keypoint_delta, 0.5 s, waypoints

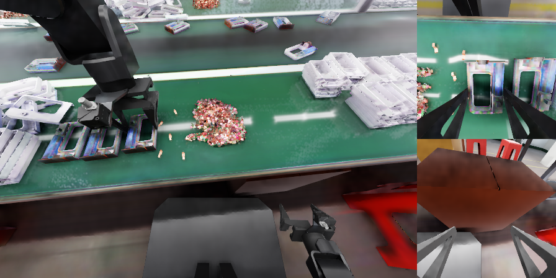R 309 520 24, 10 51 86, 99 -15 -2, 99. L -153 243 175, 6 97 -26, -99 2 -14, 63. Base. Camera 265, 0 87 50, 100 0 0

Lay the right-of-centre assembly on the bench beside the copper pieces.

R499501500502498501502499500 L496491500513498501480501497 B500500500
